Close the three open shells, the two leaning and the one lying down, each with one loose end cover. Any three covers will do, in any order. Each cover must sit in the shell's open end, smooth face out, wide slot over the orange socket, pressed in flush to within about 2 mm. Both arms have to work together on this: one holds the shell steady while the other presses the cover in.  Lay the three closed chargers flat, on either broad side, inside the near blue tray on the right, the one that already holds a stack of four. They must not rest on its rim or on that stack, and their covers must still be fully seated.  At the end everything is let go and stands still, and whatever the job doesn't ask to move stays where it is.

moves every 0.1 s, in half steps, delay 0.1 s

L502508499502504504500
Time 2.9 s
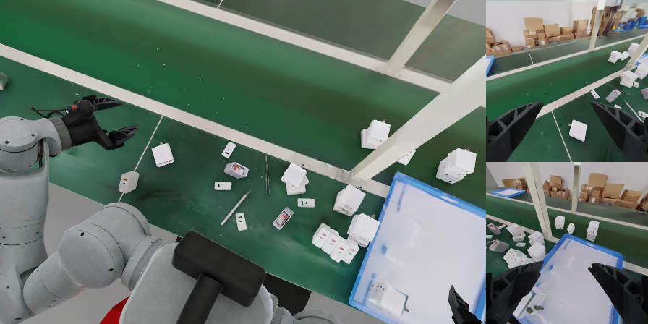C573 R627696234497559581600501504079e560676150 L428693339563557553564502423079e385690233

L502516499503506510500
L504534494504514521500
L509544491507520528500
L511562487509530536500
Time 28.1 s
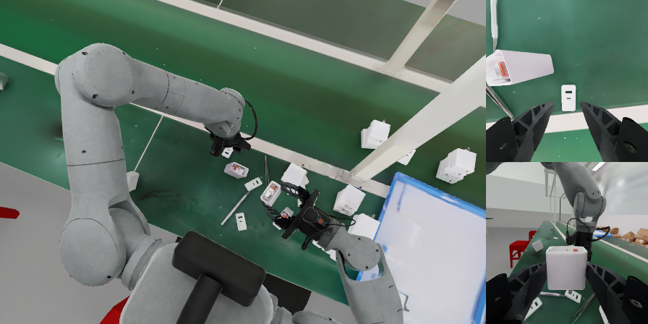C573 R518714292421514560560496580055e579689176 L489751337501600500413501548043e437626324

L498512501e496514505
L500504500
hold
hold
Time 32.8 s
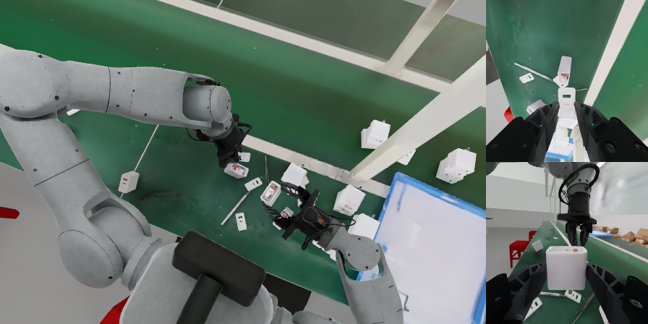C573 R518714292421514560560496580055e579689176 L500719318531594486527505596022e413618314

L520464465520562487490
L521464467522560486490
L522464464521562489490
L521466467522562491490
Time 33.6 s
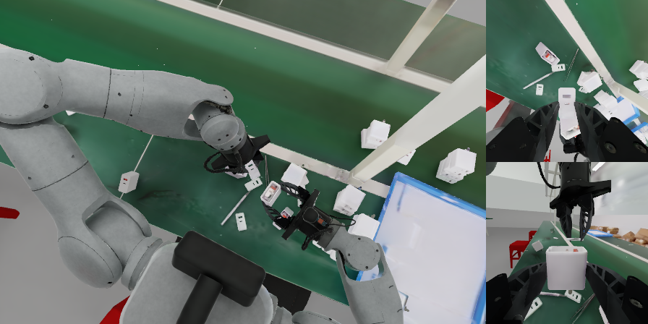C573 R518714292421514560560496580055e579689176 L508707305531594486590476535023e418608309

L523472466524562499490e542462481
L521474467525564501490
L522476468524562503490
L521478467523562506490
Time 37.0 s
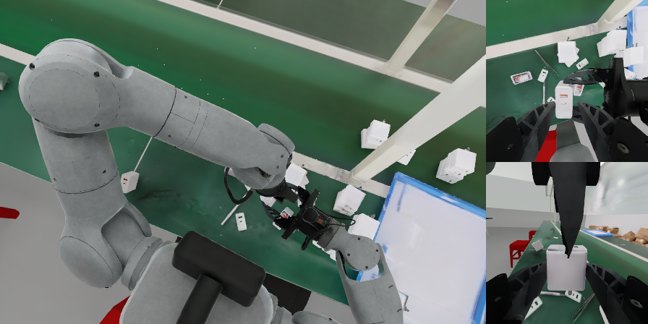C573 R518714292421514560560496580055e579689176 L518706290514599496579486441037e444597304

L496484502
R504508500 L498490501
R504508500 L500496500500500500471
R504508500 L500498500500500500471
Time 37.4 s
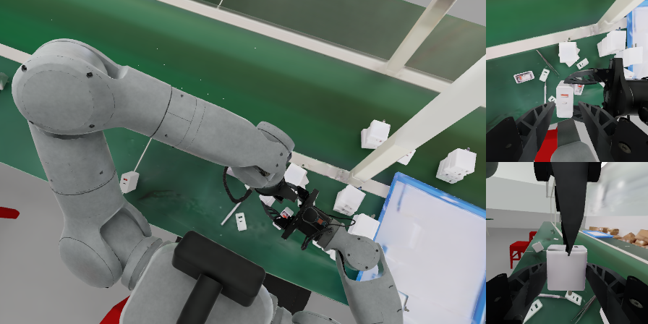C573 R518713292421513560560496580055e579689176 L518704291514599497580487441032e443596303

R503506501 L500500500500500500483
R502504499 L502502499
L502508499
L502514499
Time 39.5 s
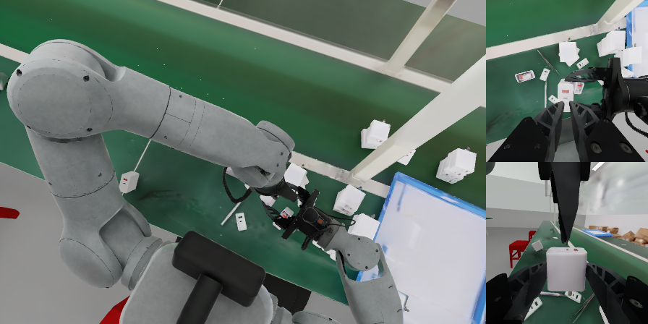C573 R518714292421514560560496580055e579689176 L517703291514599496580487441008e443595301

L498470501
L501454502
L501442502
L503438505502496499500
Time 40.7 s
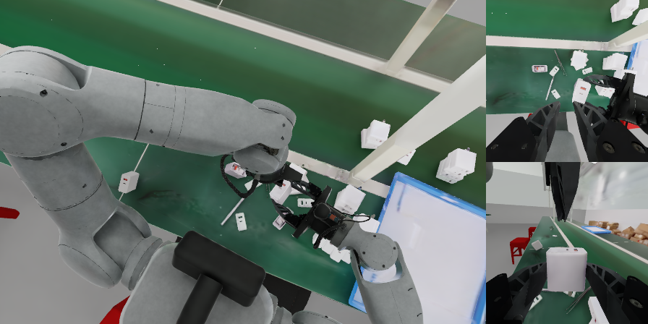C573 R526705292423523559561497580055e585680176 L514690295509600499595492469031e438590294

R624512488475498464490e532426506 L481568521498454510511
R638524485473500460490e524434508 L480566522501452511500
R641522481475502459490 L480564522501452511500
R640522475472502458490 L480558522503454510500
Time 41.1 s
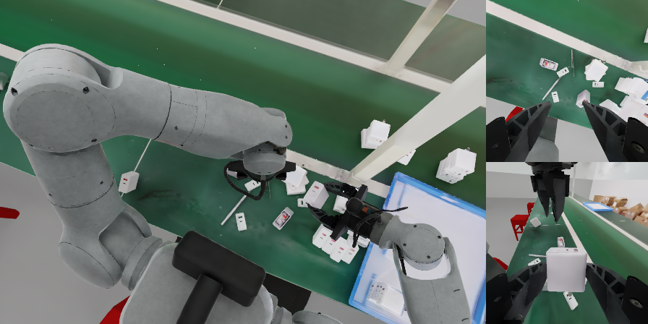C573 R550708288432552551558496581055e592665177 L511703299502600501600498503051e446591296

R637522470470500459490 L481556523503452510500e539510507
R636522462470500459490 L483552524504452507500
R635524456470500459490 L482548527505454509500
R628522452471500461490 L481544523505454509500
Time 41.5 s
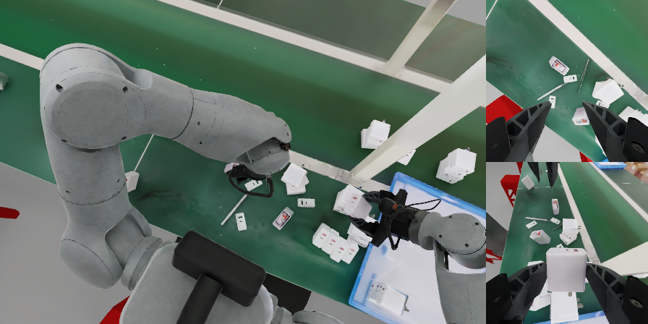C573 R581714279454581535556497583055e595654181 L507714304495600503592504540051e453594299

R627520446470500459490 L483542524506452508500
R623520437470500459490 L483538524508452507500
R619520434471500461490 L483534524508454507500
R601532439475502465490 L482530523508454507500
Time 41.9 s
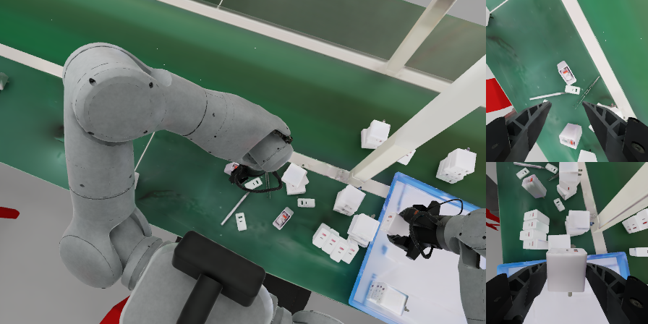C573 R603718268477596517555498584055e596649183 L505721308489599505575505566051e458598302

R587546442477500469490 L482528523508454507500
R559566454483500480490 L484528522508458507500
R544582464486500485490 L484528522510462506500e530510498
R523592475489500492490 L486526516507470505500e534502487
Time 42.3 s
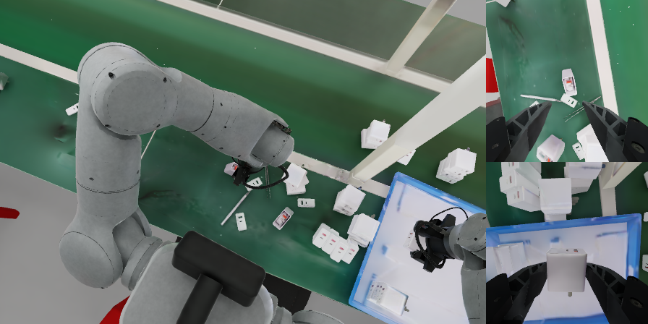C573 R619729259496600505554498584055e596647184 L502726312483598506550504587051e460602305

R509594482492500497490e511478539 L485520519507476505500
R502576486e510490533 L489516517506482504500
R498558487 L490516512505486502500
R502534495 L494514505503492501500e528496481
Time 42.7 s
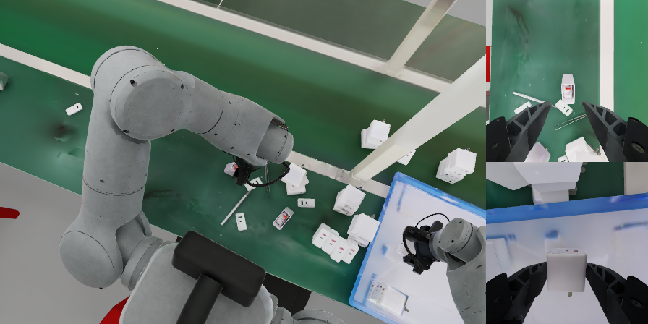C573 R621745257499600502554499584055e598643191 L500730315480598507535501594051e465603304

R502520495 L493510504e532492475
R502508499 L495504507
L496500506
hold
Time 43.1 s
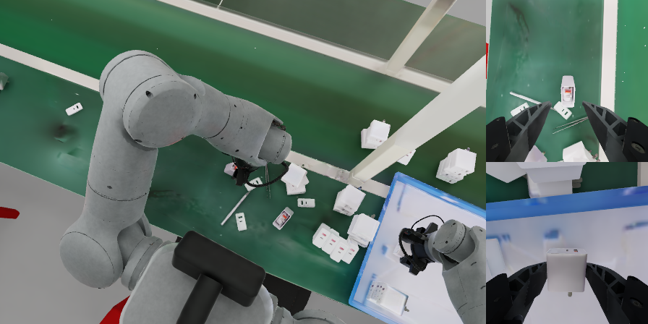C573 R621749256499600501554500584055e599642193 L499732315479598507533500594051e469602302

hold
R503498501
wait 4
R500506500 L499512503
R501514502 L497522504
R500516500 L495536503
R499514498 L492544502e523526510
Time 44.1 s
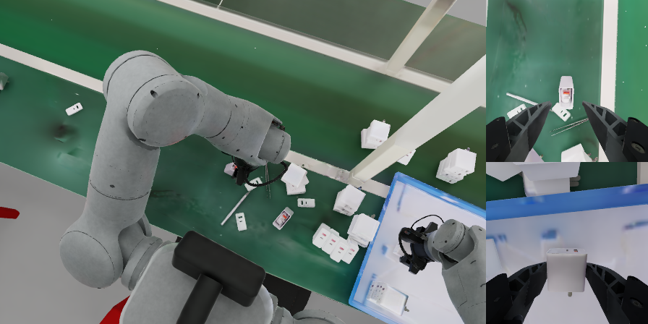C573 R621750257499600501554500584055e599642194 L499735316480598507533500594051e470604303

R499508498500500500516 L489546501e523526510
R499504498500500500516 L488542504
R499502498500500500514 L492532502
L493526499
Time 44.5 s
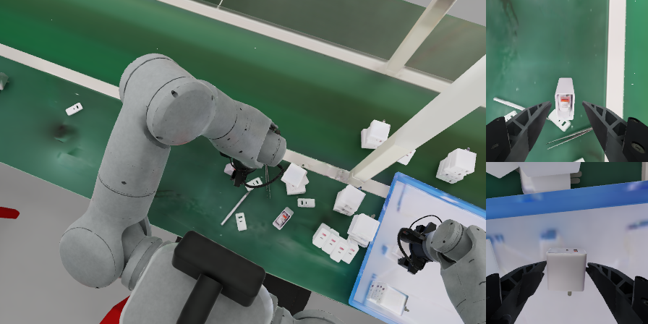C573 R621751256499600501554500584069e599642195 L497743317480598507533500594051e473609305

R499494498 L496514500500500500460
R499488498 L496506497500500500460
R498470501 L499502498500500500462
R497458499 L499502498500500500472
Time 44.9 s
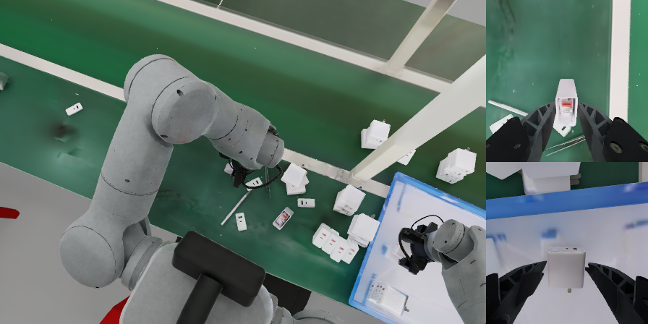C573 R621749256499600501554500584070e599642193 L496745317480598507533500594028e474610306

R497432504 L499494498500500500472
R496412506 L499486498500500500472
R483404520509502504500 L504470498501492497490
R471406526511502508500 L508462498504486494490
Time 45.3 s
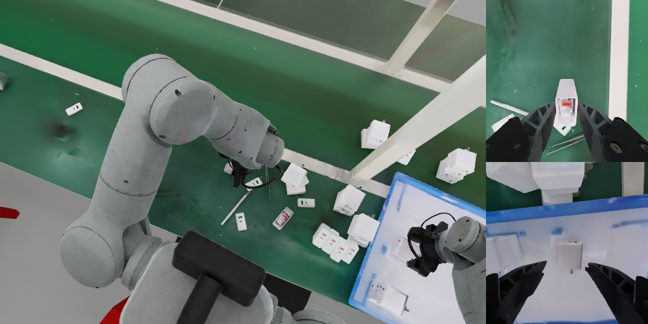C573 R621736255498600499554502584070e597645186 L496743317480598507532500595028e473609305

R447424536515500512500 L513452498507474487490
R431438545516500514500 L513446495507466483490
R402464550518500522500 L518446495507454478490
R390478557522500525500 L520450494507446474490
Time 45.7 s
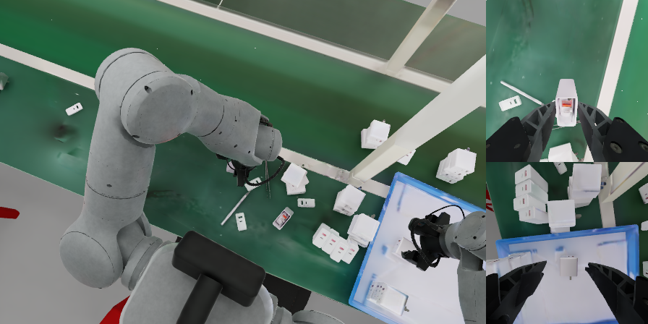C573 R609722262488599509556499583070e596651182 L499734316488599507510494599028e466602302

R381488557522500529508 L521452494506444472490
R378490556523498531508 L520452494506444472490
R379494553523498531505 L520452494501442472490e441472485
R378494551523500531500 L519452493499442471490e435478488
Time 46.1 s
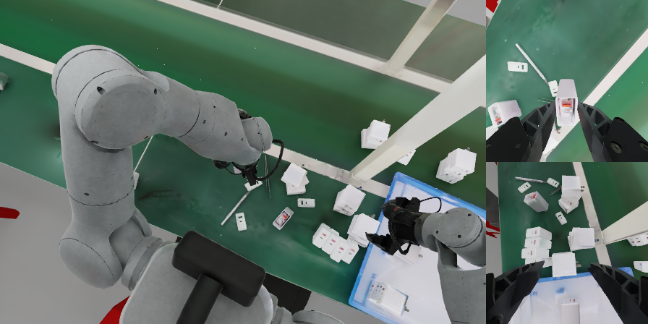C573 R585718275468591526556496582077e596651181 L503725315504600509467493594028e456594298

R377494550524500533500 L520454492496444471490
R374494549524498537500 L520456492495446473490
R375496546525498539500 L516462496495454478490
R379498544525498539500e514464545 L513468495494464480490
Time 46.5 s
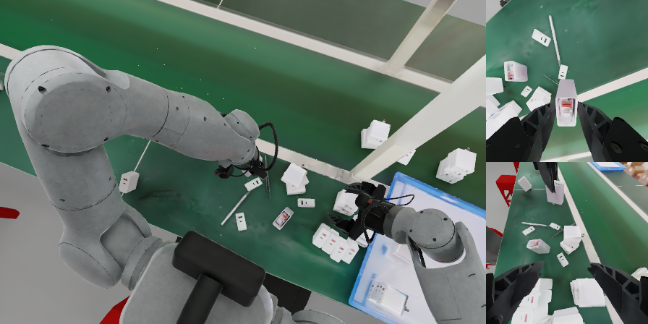C573 R560715288447573543558494581077e597648185 L507716313520597511432506573028e445591295

R375498542527498544500e517470563 L509478495497476486490e464500500
R374498540528498546500 L505486497498484492490e473502505
R383504535525498544500 L504494495498492496490
R389506533522496543500 L502498499
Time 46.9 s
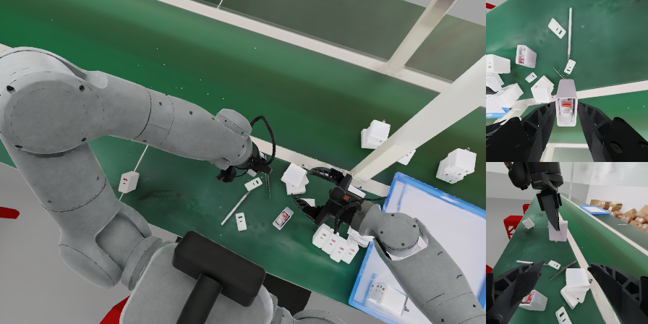C573 R537711299429541558560493579077e600642198 L509712313526596512421513560028e439590295

R410510526516498535500 L501498497
R426512522511498526500
R452508516507498514500
R469510509504498507500e492496558
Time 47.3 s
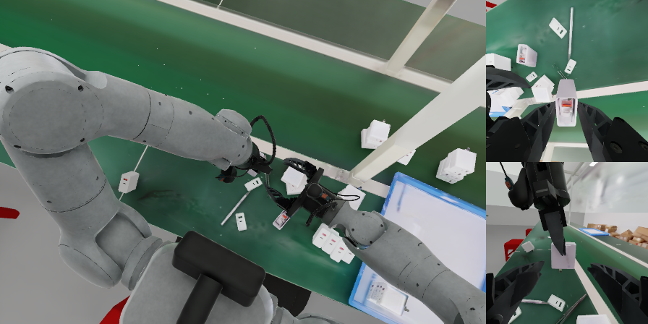C573 R520711306422516561561496579077e601644217 L509712313526596513421514560028e439590295

R487504505e493488539
R495506498
hold
hold
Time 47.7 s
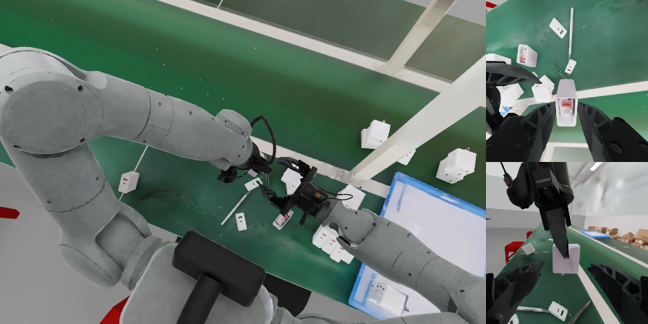C573 R517712306421514560560496580077e600644224 L509712313526596513421514560028e439590295

hold
R490504507
R480508515
R467510519499498503500
R464510523e482498561
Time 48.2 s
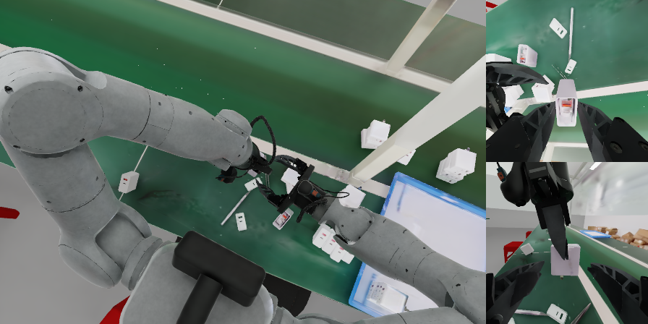C573 R515713309422514561561496579077e599644228 L509712313526596513421514560028e439590295

R464508523e479492560
R468508516
R477504512500498500460
R484504508500500500460
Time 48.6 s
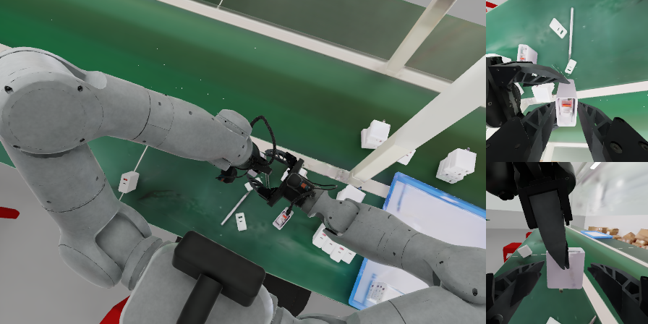C573 R509714313421513560560497580071e596644237 L509712313526596513421514560028e439590295

R494502505500500500460e491492518
R498502501500500500460e494490514
R500502500499500498460
R500502500499500498460
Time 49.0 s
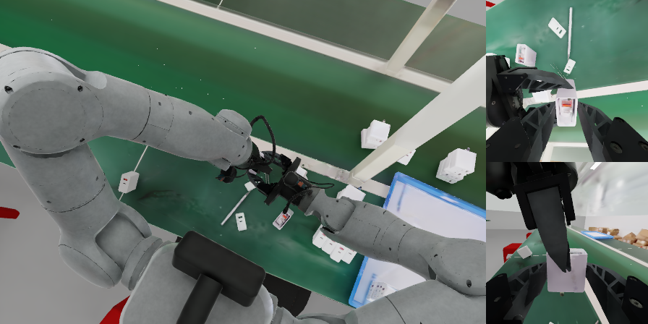C573 R508714314421512560560497580055e595643240 L509712313526596513421513560028e439590295

L503500496499502498518
L501500497499502498518
L501500497499500498516
L497502504
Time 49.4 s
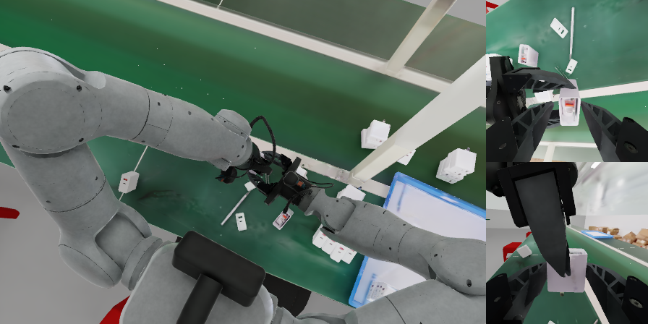C573 R508714314421513560560497580055e595643240 L509712312527595512422514560044e439590295

L497502504
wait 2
L496494500
L495488498
L494474496
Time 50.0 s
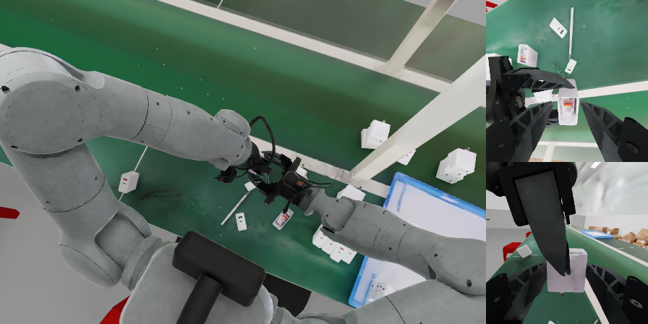C573 R508714314421513560560497580055e595643240 L509711313527595513421514560045e438590294

L491464496
L486450498
Re494492510 L479442499500498500500
Re493490513 L460456509498490501500
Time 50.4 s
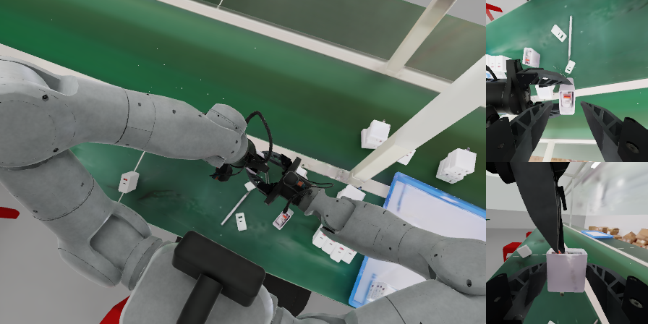C573 R508714314421513560560497580055e594643240 L506703312526596512421514560045e431588290

L445472519496484502500e431508484
L418500529495476503500e425520498
L406520535493472504500
L390540539492470506522
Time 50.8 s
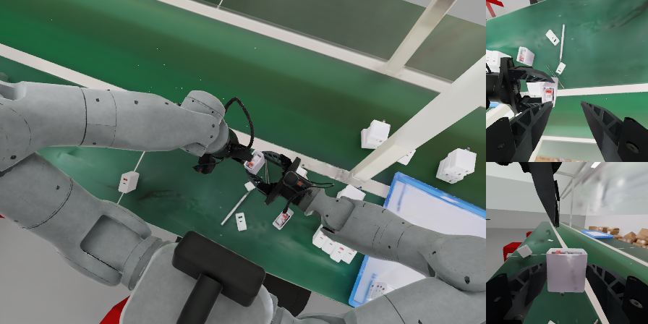C573 R508714314421513560560497580055e594642242 L493700317523596513414514549045e418590286

L385546543494468505522
L381550543493466504513e420546503
L380548546493468504500e421550500
L382548545493468504500
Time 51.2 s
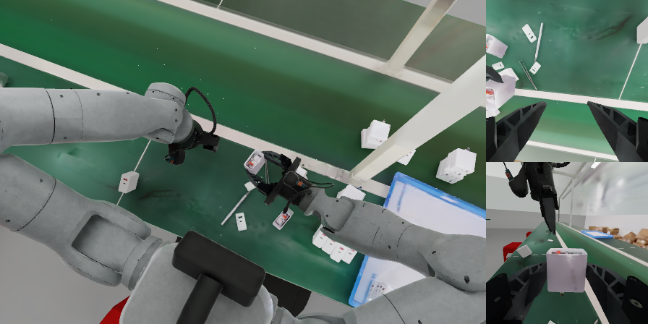C573 R508714314421513560560497580055e594642242 L470709326516598513405512529067e405596286

L381544548496468505500
L380544546496470505500
L379542549496470505500e462530492
L377542550497470504500e464532496
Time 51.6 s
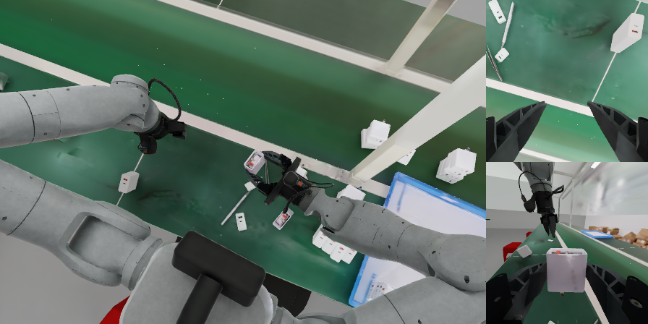C573 R508714314421513560560497580055e594642242 L446718335510599513401509509068e396602284

L380540550499472503500
L379540549497472504500
L377540550497472504500
L375540551497474504500
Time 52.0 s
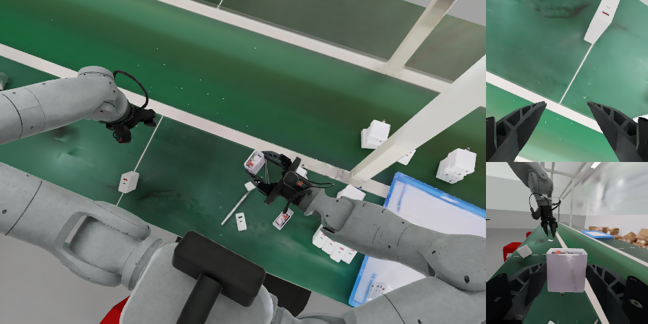C573 R508714314421513560560497580055e594642242 L422726346505599513401506490068e391608285

L375540551500474504500
L374538553500474504500
L375538551500474504500
L374536553500476504500
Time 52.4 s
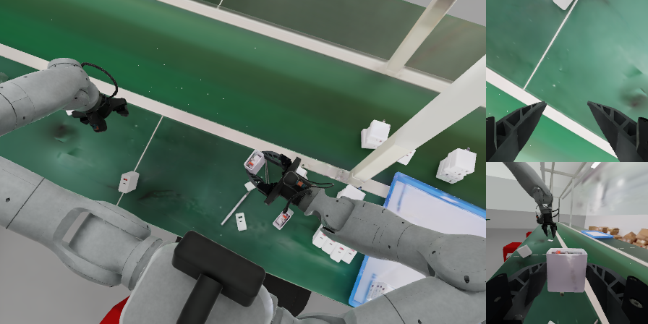C573 R508714314421513560560497580055e594642242 L398734356500599513404504472068e388616289

L376536552500476504500
L378534556502476504500
L380534555502478504500
L394536548502480504500
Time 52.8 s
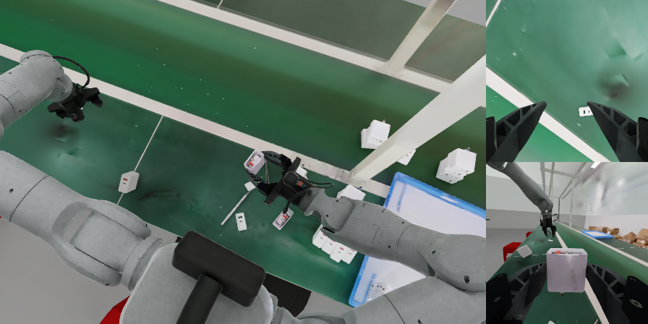C573 R508714314421513560560497580055e594642242 L373741366495599512410501457068e383630293

L410540544504482503500
L439536534504486500500
L459532525504488495500e494660476
L495518530509492491500e509590495
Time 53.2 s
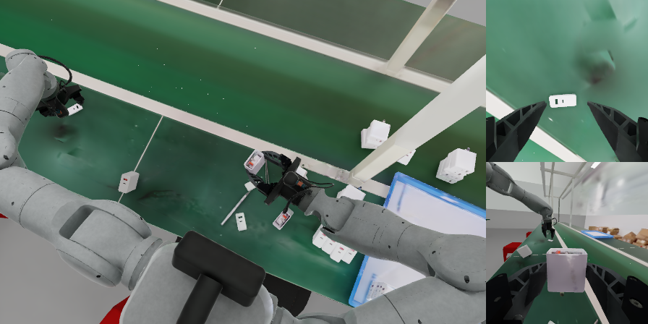C573 R508714314421513560560497580055e594642242 L355750371488599510414495449068e379655292

L512508528508496494500
L502504508
L503504501
hold
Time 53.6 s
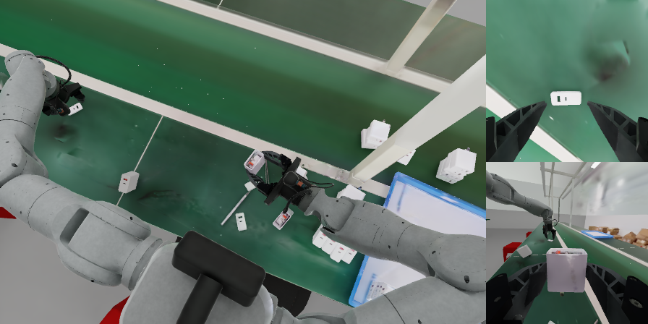C573 R508714314421513560560497580055e594642242 L355752375491599513415500447068e380666292

hold
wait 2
L499504498499498498500
L499506498
L502506499
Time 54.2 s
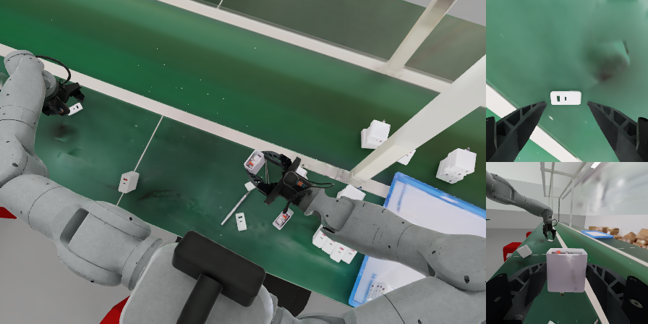C573 R508714314421513560560497580055e594642242 L355752375492599513416500446068e380666292

L502506499500498500500
L500504500e499486503
L502504499e497484504
L496502500
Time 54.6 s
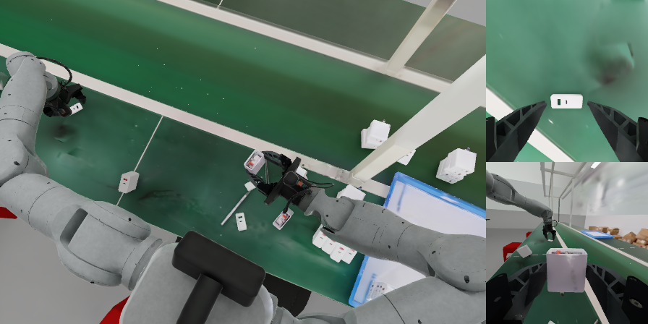C573 R508714314421513560560497580055e594642242 L355754374492599513416500445068e381666293

L501506502
L503506501
L503506501
L500504500
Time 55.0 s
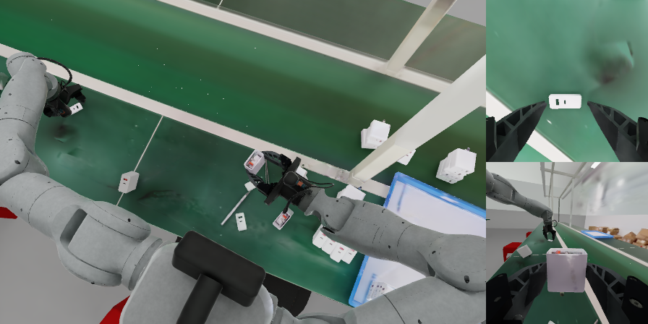C573 R508714314421513560560497580055e594642242 L355754374491599513416500446068e381666293

L503504501
L501504502e499490503
L501506502e500490504
L498504501
